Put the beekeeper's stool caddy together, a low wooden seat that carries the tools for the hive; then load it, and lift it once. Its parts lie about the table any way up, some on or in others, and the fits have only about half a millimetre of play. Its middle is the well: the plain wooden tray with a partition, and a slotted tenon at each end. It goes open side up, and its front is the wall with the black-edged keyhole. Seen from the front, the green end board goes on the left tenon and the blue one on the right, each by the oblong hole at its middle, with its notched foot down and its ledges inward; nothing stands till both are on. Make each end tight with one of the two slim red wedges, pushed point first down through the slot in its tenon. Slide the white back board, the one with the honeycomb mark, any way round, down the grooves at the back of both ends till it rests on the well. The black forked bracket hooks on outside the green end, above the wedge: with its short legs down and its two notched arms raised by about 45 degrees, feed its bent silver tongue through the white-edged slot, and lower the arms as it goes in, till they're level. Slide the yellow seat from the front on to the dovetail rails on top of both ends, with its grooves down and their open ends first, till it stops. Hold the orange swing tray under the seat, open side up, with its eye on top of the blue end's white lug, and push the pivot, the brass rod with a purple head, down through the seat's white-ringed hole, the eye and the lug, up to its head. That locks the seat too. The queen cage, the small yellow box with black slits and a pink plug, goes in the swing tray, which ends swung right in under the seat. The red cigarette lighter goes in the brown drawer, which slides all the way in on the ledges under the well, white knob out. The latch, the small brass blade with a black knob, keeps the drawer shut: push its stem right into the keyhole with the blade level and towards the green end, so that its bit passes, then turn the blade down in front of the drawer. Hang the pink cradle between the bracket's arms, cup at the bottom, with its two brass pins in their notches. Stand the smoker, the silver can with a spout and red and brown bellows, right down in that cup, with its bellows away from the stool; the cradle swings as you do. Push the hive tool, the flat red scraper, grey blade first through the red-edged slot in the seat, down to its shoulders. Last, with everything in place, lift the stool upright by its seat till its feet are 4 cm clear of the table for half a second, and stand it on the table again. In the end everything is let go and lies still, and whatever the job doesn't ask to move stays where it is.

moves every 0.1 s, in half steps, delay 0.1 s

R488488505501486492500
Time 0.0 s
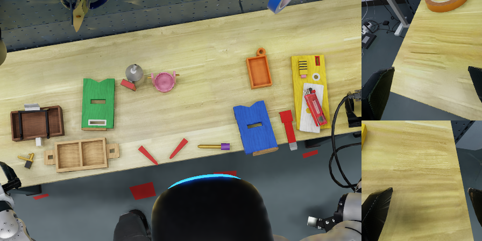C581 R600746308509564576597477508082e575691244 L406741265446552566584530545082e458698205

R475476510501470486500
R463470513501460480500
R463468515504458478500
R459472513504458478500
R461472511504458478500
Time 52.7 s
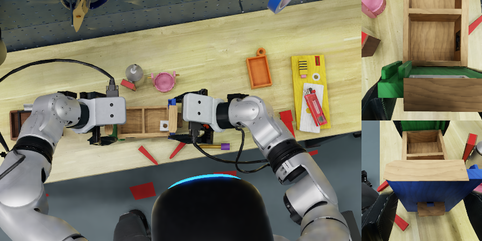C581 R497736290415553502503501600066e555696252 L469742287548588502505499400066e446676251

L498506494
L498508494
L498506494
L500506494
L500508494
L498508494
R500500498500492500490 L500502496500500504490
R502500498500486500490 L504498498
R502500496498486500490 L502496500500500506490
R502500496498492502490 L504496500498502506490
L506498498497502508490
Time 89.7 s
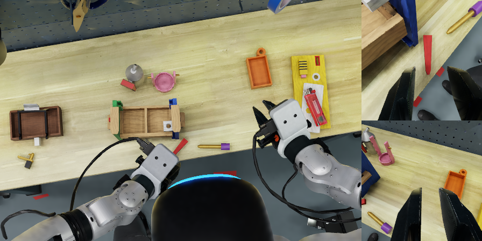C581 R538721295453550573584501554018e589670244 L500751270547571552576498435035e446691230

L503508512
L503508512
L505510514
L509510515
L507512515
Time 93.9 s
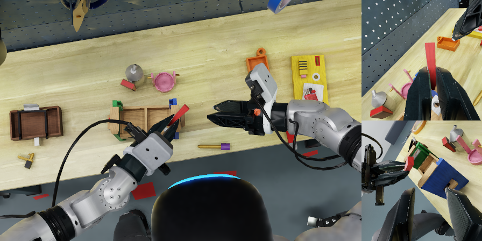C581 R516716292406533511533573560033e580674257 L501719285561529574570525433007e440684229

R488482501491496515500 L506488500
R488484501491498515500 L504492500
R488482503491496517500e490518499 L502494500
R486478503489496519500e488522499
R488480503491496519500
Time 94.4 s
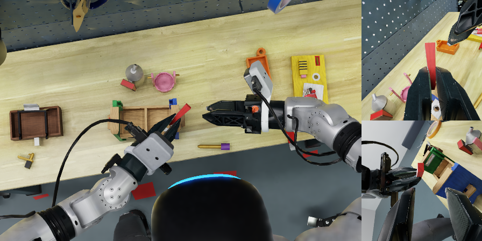C581 R513712292402519506520583553033e578676258 L502717285562527574569525433007e440684229

R492484501495498512500
R494492502497498508500
R498496500
hold
R496496500
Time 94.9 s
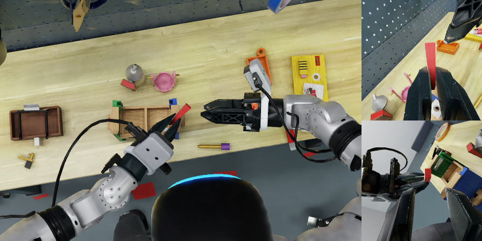C581 R513711292401515505515585551033e577678258 L502717285562527574569525433007e440684229

R498496500
R498496502
R498498502
hold
hold
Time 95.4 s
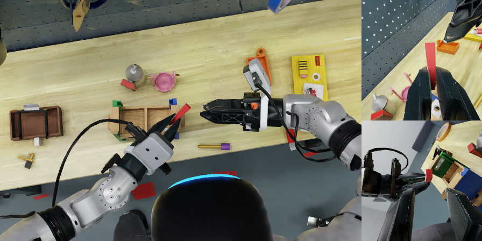C581 R513711292401514504514585551033e577678258 L502717285562527574569526433007e440684229

hold
R494500500500500500490
R488502501498500500490
R484502501498500500494
R482504501
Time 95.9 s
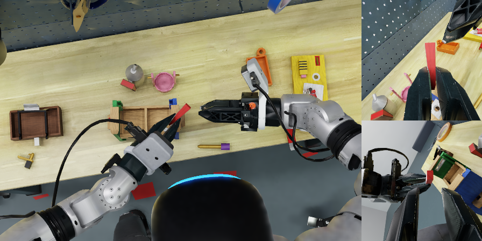C581 R511711292401514504514585551024e576679258 L502717285562527574569526433007e440684229

R484506501496502500500
R484506501
R490504501
R488502503e490514495
R486502503e490516495
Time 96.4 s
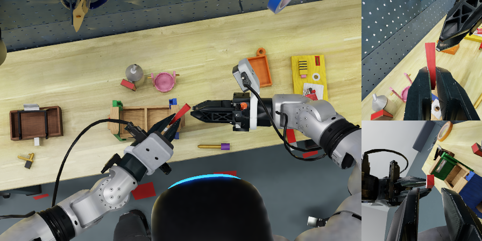C581 R508711292401514504514586550023e574680259 L502717285562527574569526433007e440684229

R484504503
R488506503
R488506499
R492504499
R496502500
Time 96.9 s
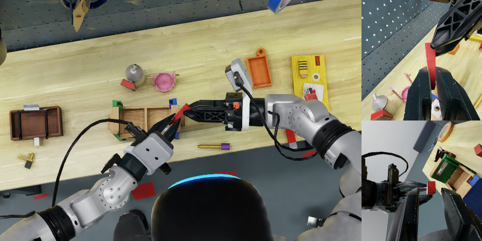C581 R505712292401513504514586549023e572682258 L502717285562527574569526433007e440684229

R498500500500500500477
R498500502500500500477
R498500502500500500490
R500500500500500500493
R500502500500500500493
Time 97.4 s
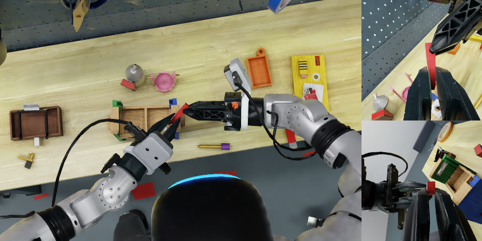C581 R505712292401513504514586549007e572683259 L502717286562527574570526433007e440684229

R500500500500500500493
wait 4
L502500500500500500514
L502500500500500500511
L502500500500500500508
hold
hold
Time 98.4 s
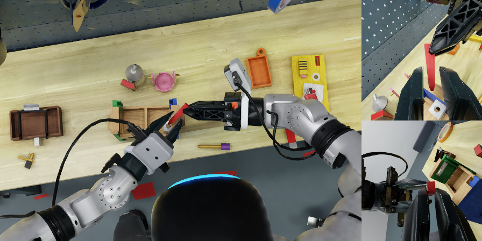C581 R505712292401513504514586549007e572682259 L502717286562527574569526433017e440683229

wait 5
R500472500508496497493 L491496489
R502442500517492491493 L482492477
R500432500519490491493 L480490474
R496430498523488492493 L488478473498490494500
R496434498527486490493 L492468471497480490500
R502440500533484486493 L500476474495470486500
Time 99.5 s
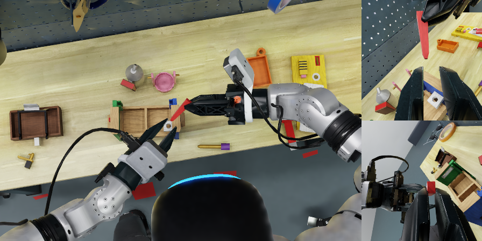C581 R505701292402521499517577561007e576675260 L500715281560526576572525435017e439681226

R500450500535482486493 L505488482493464485500
R504470500537482485493 L513510487493464483500
R504482500537484483493 L513526485493464485500
R506500502537484483493 L511550485493464487500
R506510502537482483493 L509568485491464489500
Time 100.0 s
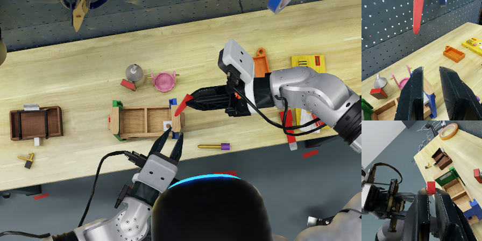C581 R505693291406533494515557581007e578668262 L503714278541522588589511456017e443689222

R506526502535484484493 L507582484491468489500
R506532502533486486493 L507586484493470489500
R504530504527488490493 L505576484494478494500
R502542502527486488493 L507578484494480494500
R502556504529486486494 L507582484494482494500e564528479
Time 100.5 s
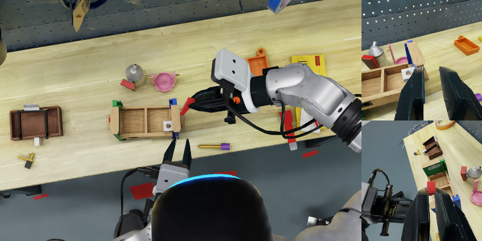C581 R506698291411545492510535593007e577668263 L505728277521524595598502478017e456700217

R504548504525490490493 L507568484496488494500
R506558504525490490493 L499540486
R506568504527488488493 L499516488
R504568504525488490493 L507506488
R504564504521490489494 L509506489
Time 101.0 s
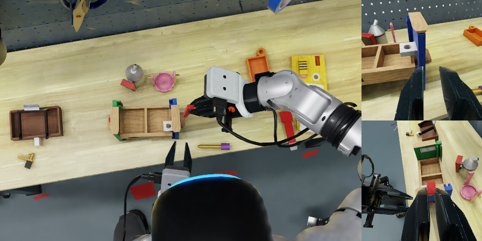C581 R506711290416554493503516599007e575672263 L505738277513524596599500486017e464703215

R504558504517494493493 L509506489
R504552502515494493494 L507504490
R504544504512496495494 L507502492
R502534504510496495494 L504502496
R498528502506498496494
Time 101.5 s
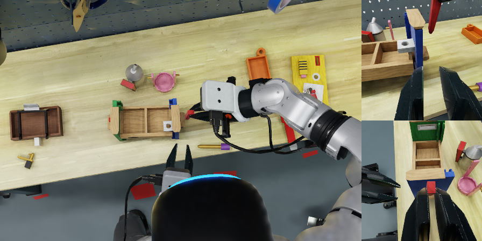C581 R506722290419559495497505600007e572677263 L506738276514525596599499485017e464703215

R494522502
R490520499
R490518499502500498493
R492516499
R492516499504498498493
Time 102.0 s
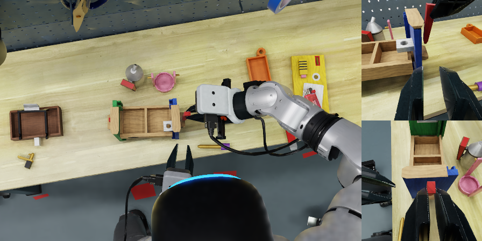C581 R505726290420560496497503600007e570679263 L506738276515525596599499485017e464703215

R494512500
R496508500
R500504500
hold
hold
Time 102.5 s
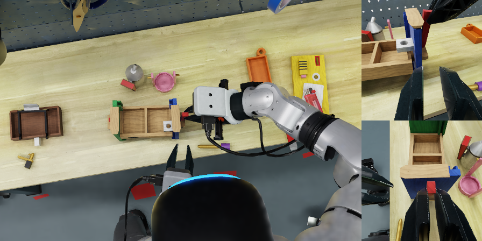C581 R504727290420560496496501600007e569680263 L506738276514525596599499485017e464703215

R494504500
R488504501
R486504501502502500493
R492502501
hold
hold
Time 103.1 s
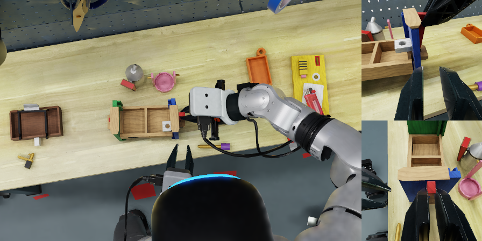C581 R502728290420560497497501600007e568681263 L506738276515525596599499485017e464703215

hold
hold
R500506500
R500512500502498500493
R500514500
R500514498
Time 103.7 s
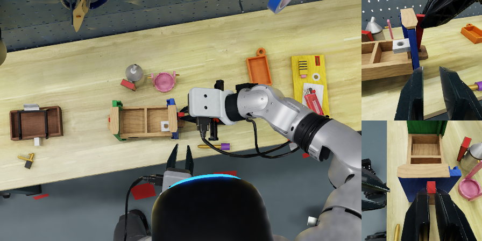C581 R502729290420560498497500600007e567681263 L506738276515525596599499485017e464703215

R500514498498500496493
R500518498498500494493
R500516500499500492493
R500516502501500492493
R500516502501500492493
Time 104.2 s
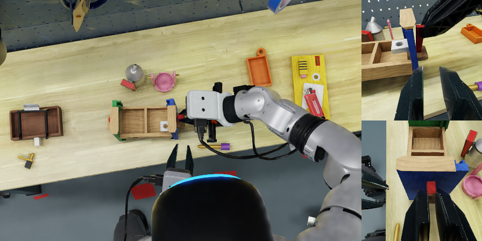C581 R501732290422563497496500600007e565682263 L506738276515525596599499485017e464703215

R502516502501500492493
R504516500501500492493
R508520497499500492493
R510522497498502494493
R514526495497502492493
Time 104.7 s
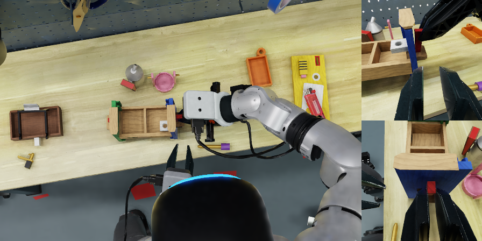C581 R501733290424564497495499600007e564682264 L506738276515525596599499485017e464703215

R517530491495502490493
R517532489495502490493
R500500500500500500493
R500500500
R502504498
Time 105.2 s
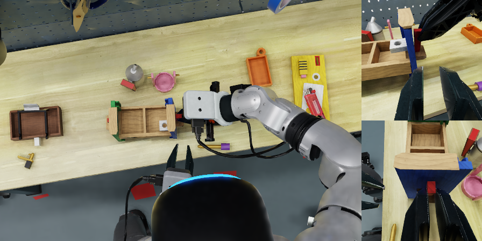C581 R501733290424564497495499600007e564683264 L506738276515525596599499485017e464703215

R502504498
hold
hold
R504506498498498498493
R506514498496498494493
R510520497495498492493
